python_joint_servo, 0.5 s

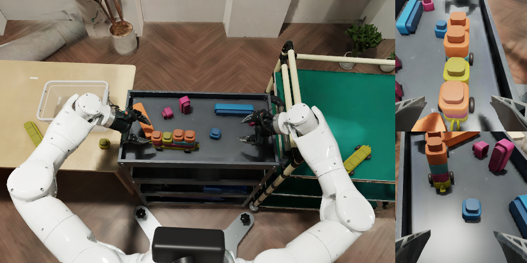R joints -16 -34 15 -74 39 18 67, 516 -184 225, 16 68 -71, 98 -21 3, 64. L joints -4 -38 23 -65 -58 -5 -69, 498 192 212, 2 -73 -69, -100 -2 -2, 67. Camera 8 -3 1199, 45 0 -89, 4 -100 3
right.servo_j([-0.281, -0.595, 0.255, -1.287, 0.684, 0.312, 1.163])
right.gripper.move(0.064)
left.servo_j([-0.071, -0.657, 0.398, -1.133, -1.018, -0.081, -1.212])
left.gripper.move(0.067)

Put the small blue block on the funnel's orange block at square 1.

right.servo_j([-0.281, -0.759, 0.216, -1.188, 0.640, 0.360, 1.105])
left.servo_j([-0.169, -0.483, 0.379, -1.271, -1.032, -0.003, -1.220])
left.gripper.move(0.068)
